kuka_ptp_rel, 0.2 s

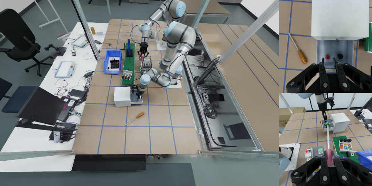R joints 130 -68 93 -146 -66 -35, 397 283 265, 9 62 -78, 99 -14 0, 20. L joints -36 -99 -117 -48 83 48, 435 684 130, 15 2 -99, 9 -100 0, 35. Camera 461 1142 1032, -4 -49 -87, -100 0 5

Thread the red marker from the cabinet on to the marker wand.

R: GRIP(0.3)
L: PTP_REL {A1 0.08, A2 -0.60, A3 -0.43, A4 0.92, A5 -0.02, A6 0.45}
L: GRIP(35.2)
